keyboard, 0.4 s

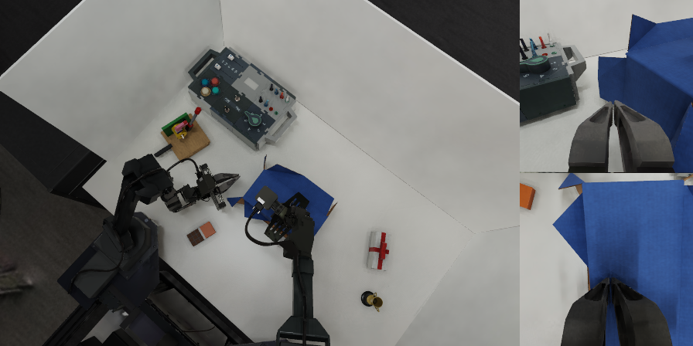R 63 1116 125, -24 94 23, 64 -3 77, 0. L -68 1160 246, 87 22 44, 43 7 -90, 0. Camera 1269, 1 98 22, 100 -1 0

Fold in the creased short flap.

R> a1 L> a8 f47 s7 k5 e2 j2
